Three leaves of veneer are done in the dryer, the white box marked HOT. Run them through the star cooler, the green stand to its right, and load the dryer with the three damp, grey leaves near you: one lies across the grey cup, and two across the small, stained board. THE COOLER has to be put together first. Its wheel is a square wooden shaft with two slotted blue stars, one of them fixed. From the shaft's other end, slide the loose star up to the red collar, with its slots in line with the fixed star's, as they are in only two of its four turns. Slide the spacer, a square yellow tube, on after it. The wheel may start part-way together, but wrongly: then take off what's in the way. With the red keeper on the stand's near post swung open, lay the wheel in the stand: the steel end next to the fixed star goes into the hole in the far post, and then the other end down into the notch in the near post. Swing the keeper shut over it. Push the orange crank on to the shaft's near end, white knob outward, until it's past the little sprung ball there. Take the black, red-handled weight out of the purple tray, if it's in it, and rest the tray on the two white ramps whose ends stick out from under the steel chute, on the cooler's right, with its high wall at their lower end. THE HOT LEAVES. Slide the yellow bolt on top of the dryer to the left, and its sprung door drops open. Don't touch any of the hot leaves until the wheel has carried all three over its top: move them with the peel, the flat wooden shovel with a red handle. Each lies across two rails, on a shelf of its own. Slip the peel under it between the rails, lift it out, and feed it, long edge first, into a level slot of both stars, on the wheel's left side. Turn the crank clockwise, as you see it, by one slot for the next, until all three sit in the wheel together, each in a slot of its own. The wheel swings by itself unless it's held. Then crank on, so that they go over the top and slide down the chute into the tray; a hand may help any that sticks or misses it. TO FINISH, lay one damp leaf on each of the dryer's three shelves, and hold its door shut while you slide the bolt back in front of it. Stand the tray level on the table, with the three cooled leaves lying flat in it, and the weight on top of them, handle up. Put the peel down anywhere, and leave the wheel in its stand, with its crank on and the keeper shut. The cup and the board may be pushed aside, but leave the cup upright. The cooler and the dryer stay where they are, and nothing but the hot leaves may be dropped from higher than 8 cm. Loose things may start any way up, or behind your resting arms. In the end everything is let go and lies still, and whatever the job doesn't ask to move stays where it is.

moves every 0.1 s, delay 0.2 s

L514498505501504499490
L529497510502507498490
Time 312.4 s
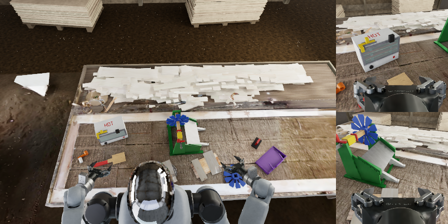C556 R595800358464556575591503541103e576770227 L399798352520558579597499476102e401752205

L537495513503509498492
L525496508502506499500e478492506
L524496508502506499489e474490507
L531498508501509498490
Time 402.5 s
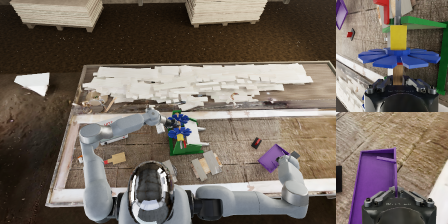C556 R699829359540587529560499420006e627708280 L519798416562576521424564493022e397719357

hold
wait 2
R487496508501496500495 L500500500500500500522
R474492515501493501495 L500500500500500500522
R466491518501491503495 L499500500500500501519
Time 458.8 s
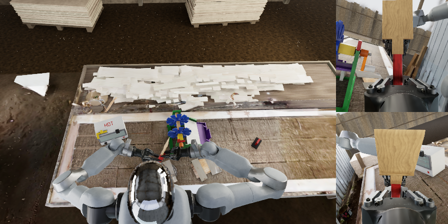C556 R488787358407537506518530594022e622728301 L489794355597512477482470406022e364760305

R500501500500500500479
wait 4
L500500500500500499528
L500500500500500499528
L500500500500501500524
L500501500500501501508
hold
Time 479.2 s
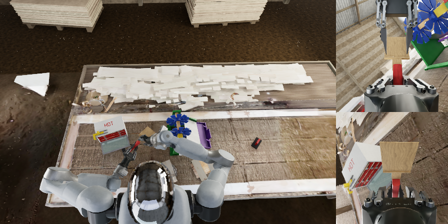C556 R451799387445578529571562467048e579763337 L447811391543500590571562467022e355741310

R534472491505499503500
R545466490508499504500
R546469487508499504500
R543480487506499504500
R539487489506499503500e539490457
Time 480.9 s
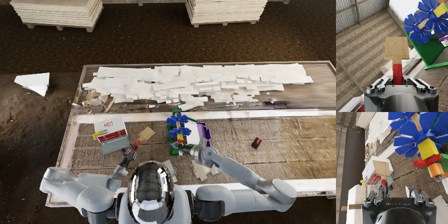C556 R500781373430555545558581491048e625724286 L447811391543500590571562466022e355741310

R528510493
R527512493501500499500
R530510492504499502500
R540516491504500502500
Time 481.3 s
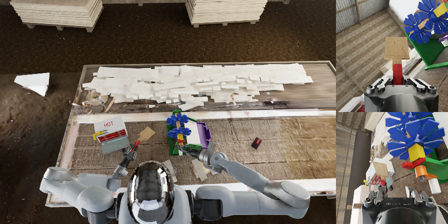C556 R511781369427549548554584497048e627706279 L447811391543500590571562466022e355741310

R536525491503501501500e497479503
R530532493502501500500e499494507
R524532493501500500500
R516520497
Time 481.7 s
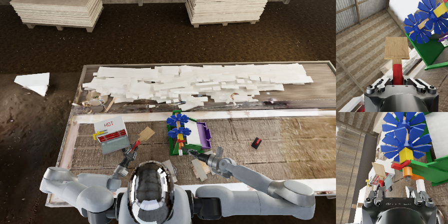C556 R523787366424542550550586503048e626697278 L447811391543500590571562466022e355741310

R508518499
R503518500
R503520499
R503517500
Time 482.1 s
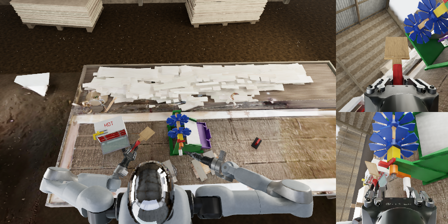C556 R527795365424541550550586504048e626700280 L447811391543500590571562466022e355741310

R502513500
R502511500501500500500
R503509499
R503509499
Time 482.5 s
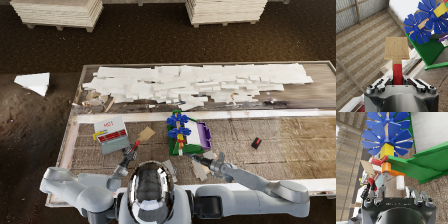C556 R528800365424541550550586505048e627705280 L447811391543500590571562466022e355741310

R502508499
R501508499
R502508499
R502506500
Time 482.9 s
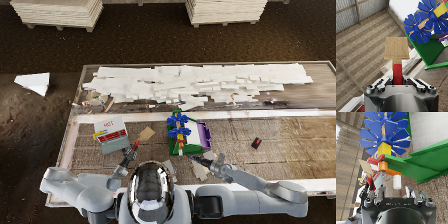C556 R528803365424541551550587505048e627708281 L447811391543500590571562466022e355741310

R502503500
R501502499
R501502499
R501502499
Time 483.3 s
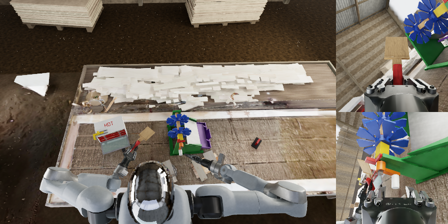C556 R528804365424541551550587505048e627709281 L447811391543500590571562466022e355741310

R501502499
R501502499
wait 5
R492504505
R486507508
R485503508
R489502508
R490503508
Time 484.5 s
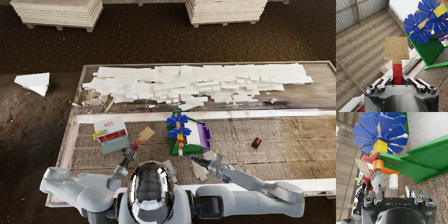C556 R525807366424542551551586505048e627714281 L447811391543500590571562466022e355741310

R490502507
R493501505
R495500504
R495501504
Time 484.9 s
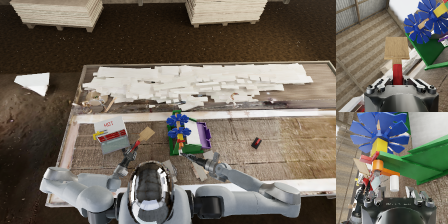C556 R522808368424542551550586505048e626719281 L447811391543500590571562466022e355741310

R494501504
R494500504
R495500505
R496500505
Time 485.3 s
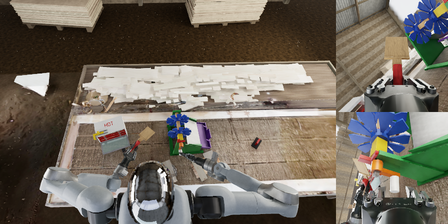C556 R520810369424541551550586505048e626722282 L447811391543500590571562466022e355741310

R497500503500500500460
R498499501500500500460
R499498501500500501462
R499499501500500501478
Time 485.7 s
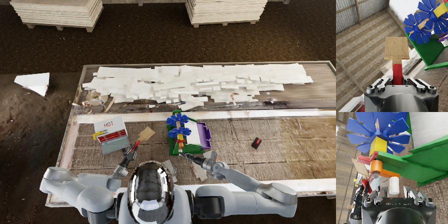C556 R519810370425542551551586505031e626724282 L447811391543500590571562466022e355741310

R499499500500500500478
R499499500500500500478
hold
hold
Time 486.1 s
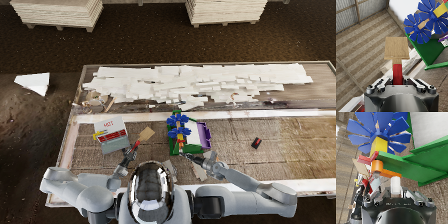C556 R519810370424541551550586505023e626724282 L447811391543500590571562466022e355740310

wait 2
L489505490495496497490
L479510481490492494490
L483509482491494495490
L485507482492494494490
L478509479490492493490
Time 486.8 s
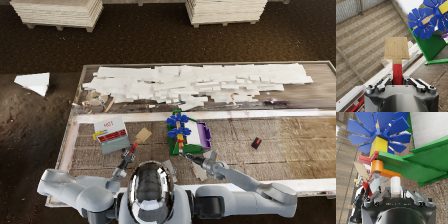C556 R518810370424541551550586504023e626724282 L442813387537505593576556466022e353739307

L483509482491494495490e492494482
L484508482491494495490e492493482
L479508480490492493490
L484507484492494495490
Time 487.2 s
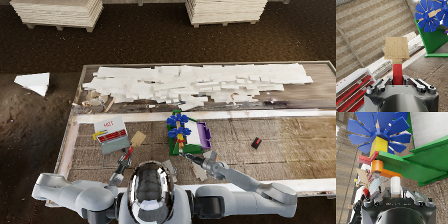C556 R518810370424541551550586504023e626724282 L435817380529514595583546467022e350737301

L486505486492494495490
L482506484489491493490
L479506483488489492490
L484504485488489491490
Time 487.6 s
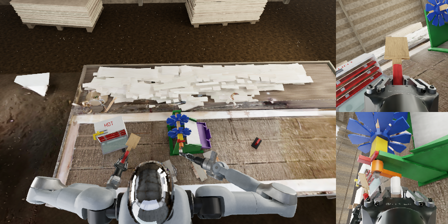C556 R518810370424541551550586504023e626724282 L427819374520525595589535471022e348733296

L486501489488488492490
L488497493489487492490
L491493498491487492490
L492493500491487493490
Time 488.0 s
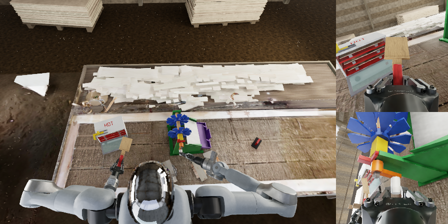C556 R518810370424541551550586504023e626724282 L419822368507541591596521483022e346728292

L493491503491487494490
L495489506491487493490e499496496
L495488508491486493490e499498498
L496488507491486494490
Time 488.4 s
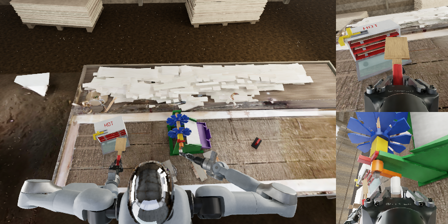C556 R518810370424541551550586504023e626724282 L415821367496553585599512498022e345726292

L497487508492486494490
L498487510493487493490
L497488510492487494490
L496488510492486494490
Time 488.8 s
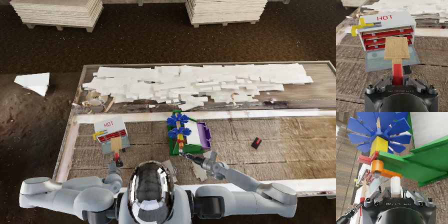C556 R518810370424541551550586504023e626724282 L412818370483567572598503520022e345726293

L500489509496492496490
L500493506
hold
hold
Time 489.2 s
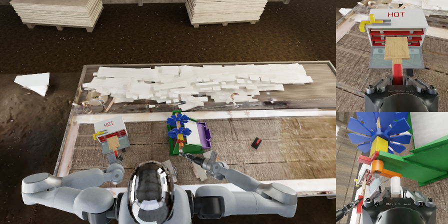C556 R518810370424541551550586504023e626724282 L411815372477575563594500534022e346726296

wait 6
L499500507
L497500513
L494500518
L493500517
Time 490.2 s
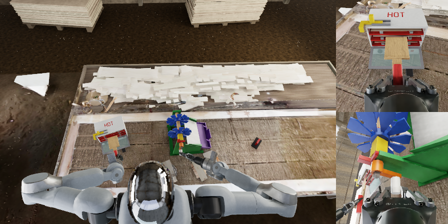C556 R518810370424541551550586504023e626724282 L410815374478575562594500534022e346726296

L493501518
L493502520
L491502524
L489501526
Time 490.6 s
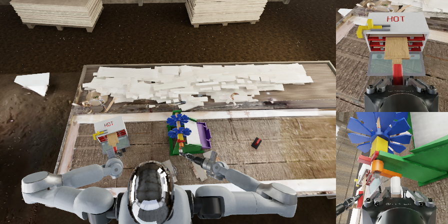C556 R518810370424541551550586504023e626724282 L408815380478575562594500534022e346725297

L488500528
L489500528
L493496518
L496492507
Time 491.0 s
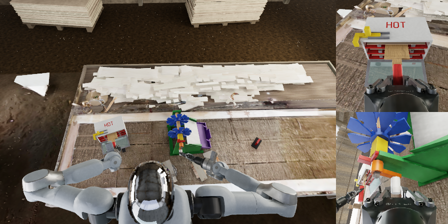C556 R518810370424541551550586504023e626724282 L405815390478575562594500534022e347725299

L501495496
L503498490
L506501483
L508503476
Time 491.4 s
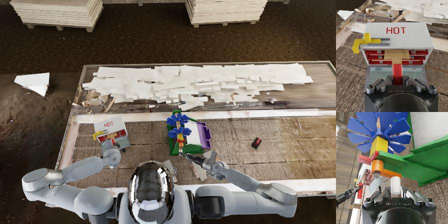C556 R518810370424541551550586504023e626724282 L404813393478574563594499534022e347725299

L509502473e499505491
L511502472e499505490
L507502482
L506501485
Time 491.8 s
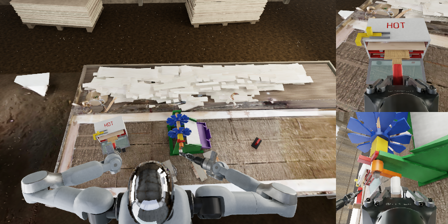C556 R518810370424541551550586504023e626724282 L407813384477574563594500534022e346726297

L504501484
L506503481
L504502488
L503502490
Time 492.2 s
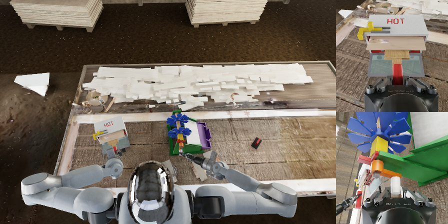C556 R518810370424541551550586504023e626724282 L409813378478574563594499534022e346726295

L502502490
L503503489
L502502490
L502502491
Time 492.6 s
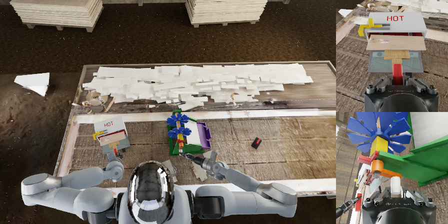C556 R518810370424541551550586504023e626724282 L411813375478574563594499534022e346726295

L502502491
L502502492
L501502493
L500502495
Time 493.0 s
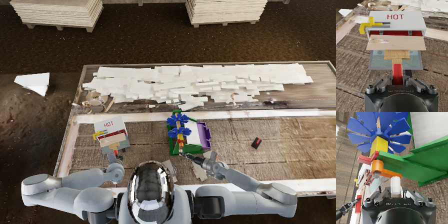C556 R518810370424541551550586504023e626724282 L411813372478574563594499534022e346727295

L499502497
L499502498
L499502498
hold
hold
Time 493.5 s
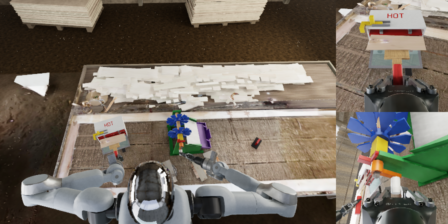C556 R518810370424541551550586504023e626724282 L412813371478575563594499534022e346727295

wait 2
L518484504500506500490
L536468509500511500490
L548458516501516499490
L546461516501517499490
L536471517502519499490
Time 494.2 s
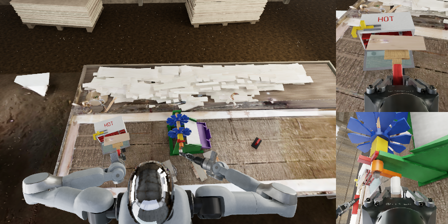C556 R518810370424541551550586504023e626724282 L420806372483575563597501525022e346727297

L530479518502520499490
L520487517500519500490
L518489519501519500490
L513492520501519500490
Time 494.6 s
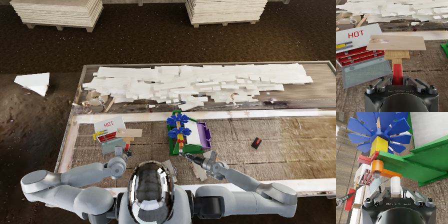C556 R518810370424541551550586504023e626724282 L434797377502575566600500497022e346724298

L513494519501519500490
L510494520501519500490
L511496519500519500490
L508496520500518500490e500501501
